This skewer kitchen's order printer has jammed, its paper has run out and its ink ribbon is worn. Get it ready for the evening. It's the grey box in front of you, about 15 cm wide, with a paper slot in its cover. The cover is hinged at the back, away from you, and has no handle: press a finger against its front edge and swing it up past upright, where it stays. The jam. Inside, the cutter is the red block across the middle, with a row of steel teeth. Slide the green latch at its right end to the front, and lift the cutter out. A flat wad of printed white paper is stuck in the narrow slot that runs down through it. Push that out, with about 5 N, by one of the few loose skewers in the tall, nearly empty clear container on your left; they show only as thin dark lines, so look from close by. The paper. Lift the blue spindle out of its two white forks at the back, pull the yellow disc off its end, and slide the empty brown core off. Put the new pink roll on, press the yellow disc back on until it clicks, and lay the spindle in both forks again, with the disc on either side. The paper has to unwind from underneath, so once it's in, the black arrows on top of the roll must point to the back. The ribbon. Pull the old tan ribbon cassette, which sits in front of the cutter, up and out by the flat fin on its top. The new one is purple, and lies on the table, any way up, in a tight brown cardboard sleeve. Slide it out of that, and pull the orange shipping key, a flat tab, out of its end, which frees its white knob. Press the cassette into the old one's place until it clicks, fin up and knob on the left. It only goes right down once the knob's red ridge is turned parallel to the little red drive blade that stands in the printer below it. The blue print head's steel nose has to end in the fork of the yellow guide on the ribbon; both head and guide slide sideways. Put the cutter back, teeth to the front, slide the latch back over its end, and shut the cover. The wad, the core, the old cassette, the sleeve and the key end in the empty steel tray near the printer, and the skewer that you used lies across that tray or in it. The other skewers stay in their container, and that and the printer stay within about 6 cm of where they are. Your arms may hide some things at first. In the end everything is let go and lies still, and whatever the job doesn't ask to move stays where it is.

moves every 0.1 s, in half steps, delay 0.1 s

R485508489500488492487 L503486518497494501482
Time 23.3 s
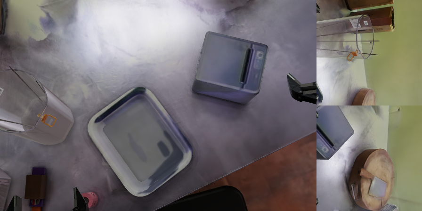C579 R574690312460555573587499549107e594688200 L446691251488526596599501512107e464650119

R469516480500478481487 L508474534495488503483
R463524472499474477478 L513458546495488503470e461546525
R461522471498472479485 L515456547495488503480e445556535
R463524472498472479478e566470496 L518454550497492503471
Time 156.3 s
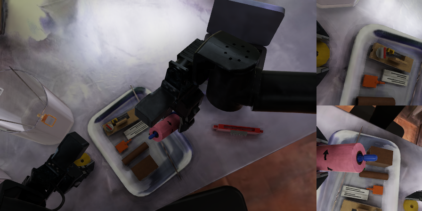C579 R510728284489591461428520567043e592660275 L453749265531588535574501433041e419676171

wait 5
L508456500509502490490
L516412501516504482490
L521404500521504479490
L532416499524504476490
L541432496525506474490
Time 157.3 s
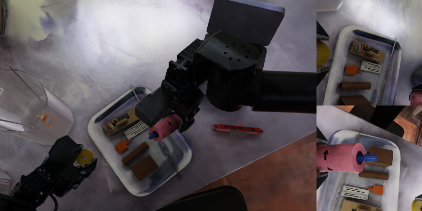C579 R510728284489591461428520567043e592660275 L458734266543578545572500431041e418673164

L545442497524506476490
L547448496523504474490
L549448497523504474490
L549448497523506474490
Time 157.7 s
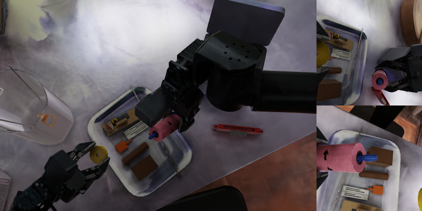C579 R510728284489591461428520567043e592660275 L468721267558559556569500428041e422672155

L549448497523506474490
L547450498523504474490
L549450499523504474490
L552462502520506477490
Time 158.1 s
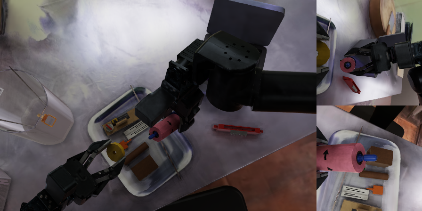C579 R510728284489591461428520567043e592660275 L479709267570536562566501425041e428673150

L549474505517506480490
L541480509514504483490
L530498512507502492490
L523512514
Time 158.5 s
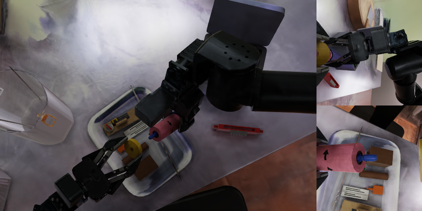C579 R510728284489591461428520567043e592660275 L488704268576520562564501423041e434677151

L517512514
L513510511503500499490
L510508507
L510508507
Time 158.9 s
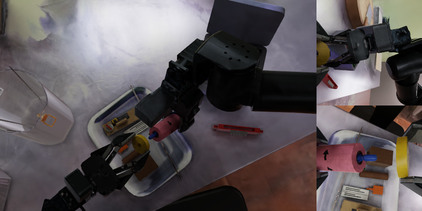C579 R510728284489591461428520567043e592660275 L491706270576518562563501423041e436679153

L510508509
L510508507
L506506506
L503504503
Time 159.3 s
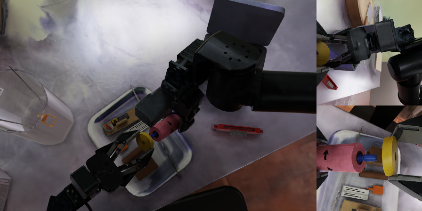C579 R510728284489591461428520567043e592660275 L493707272576518562563501423041e437681155

hold
hold
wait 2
L503504505
L506508508
